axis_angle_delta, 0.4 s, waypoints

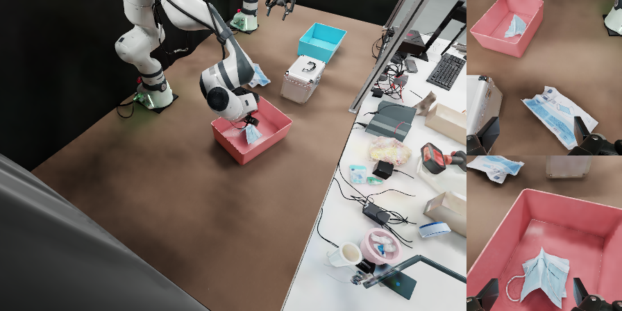R 554 -528 156, -2 62 -79, 100 1 -2, 88. L 396 52 336, 1 -62 -79, -100 -1 0, 88. Camera 859 -1158 865, -29 50 -82, 85 52 2

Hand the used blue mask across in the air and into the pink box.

right position: 0.0 -1.0 4.7; rotation: -0.45 -0.85 0.27 0.6; gripper: 8.8
left position: -0.1 0.0 0.0; rotation: 0.63 0.36 -0.68 0.5; gripper: 8.8
